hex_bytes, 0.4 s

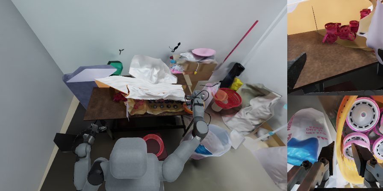R 545 1107 690, 22 97 10, 38 -19 91, 29. L -401 1003 504, 23 24 94, 97 2 -24, 100. Camera 1216, 0 78 63, 100 1 0

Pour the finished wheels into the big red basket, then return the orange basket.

8047F89338068017FEB77800800800800800800000
